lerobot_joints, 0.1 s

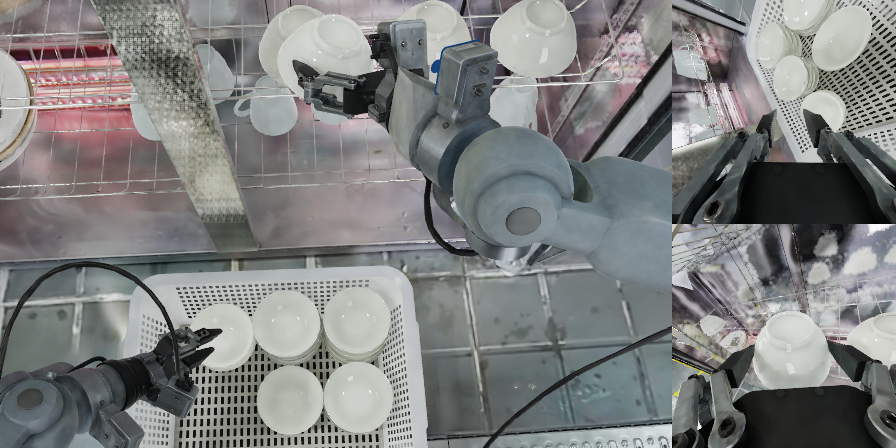R joints 7 43 -38 124 113 -14 57, 560 -7 602, 81 42 -42, 32 -90 -29, 97. L joints 87 -21 -13 -112 41 -18 18, 336 203 226, 41 -58 -70, -54 47 -70, 37. Camera 112 37 1193, 38 -4 -92, -11 -99 0
{"right_j1.pos": 7.3, "right_j2.pos": 43.2, "right_j3.pos": -37.8, "right_j4.pos": 124.0, "right_j5.pos": 112.8, "right_j6.pos": -13.5, "right_j7.pos": 56.8, "right_grip.pos": 96, "left_j1.pos": 86.6, "left_j2.pos": -21.3, "left_j3.pos": -13.0, "left_j4.pos": -111.7, "left_j5.pos": 41.5, "left_j6.pos": -18.5, "left_j7.pos": 17.5, "left_grip.pos": 37}

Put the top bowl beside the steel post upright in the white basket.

{"right_j1.pos": 2.2, "right_j2.pos": 36.5, "right_j3.pos": -35.2, "right_j4.pos": 129.2, "right_j5.pos": 114.6, "right_j6.pos": -8.1, "right_j7.pos": 49.4, "right_grip.pos": 56, "left_j1.pos": 90.5, "left_j2.pos": -20.0, "left_j3.pos": -15.1, "left_j4.pos": -112.2, "left_j5.pos": 40.6, "left_j6.pos": -19.6, "left_j7.pos": 11.1, "left_grip.pos": 38}
